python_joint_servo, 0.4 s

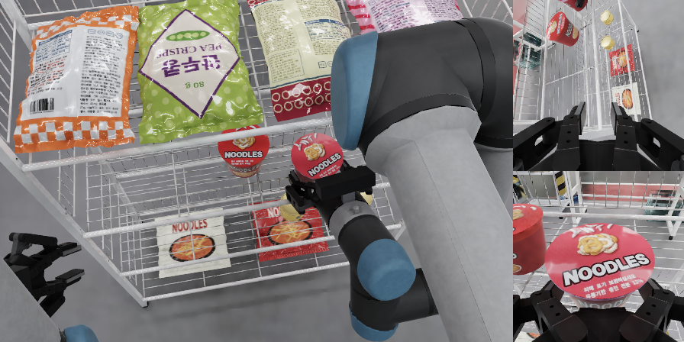R joints -179 3 110 -264 -85 -3, 526 -82 -237, 86 11 -50, 13 -99 0, 85. L joints -165 -28 142 -227 -127 110, 380 334 -113, 46 -50 -73, -82 7 -57, 30. Camera 129 101 594, 44 -8 -89, -17 -99 0
right.servo_j([-3.118, 0.061, 1.923, -4.599, -1.482, -0.051])
right.gripper.move(0.085)
left.servo_j([-2.879, -0.494, 2.475, -3.966, -2.221, 1.924])
left.gripper.move(0.030)

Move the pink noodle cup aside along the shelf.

right.servo_j([-3.114, 0.063, 1.909, -4.588, -1.486, -0.049])
right.gripper.move(0.045)
